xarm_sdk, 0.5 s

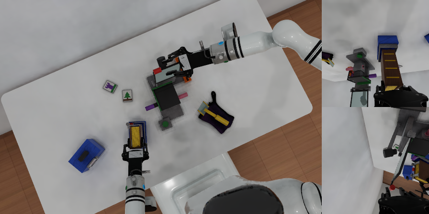R 455 -45 305, 27 85 -45, -90 6 -43, 32. L 296 156 164, 75 -31 -58, 39 92 1, 40. Camera 275 76 1087, 10 -6 -99, -44 -90 1
right.set_servo_cartesian([454.7, -45.1, 304.8, -136.4, 51.5, -57.2])
right.set_gripper_position(433)
left.set_servo_cartesian([296.5, 155.9, 163.5, 179.1, 54.5, 156.5])
left.set_gripper_position(543)

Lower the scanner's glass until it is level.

right.set_servo_cartesian([454.5, -45.2, 304.6, -136.4, 51.5, -57.2])
right.set_gripper_position(413)
left.set_servo_cartesian([298.6, 150.2, 153.2, 179.4, 51.3, 156.2])
left.set_gripper_position(332)
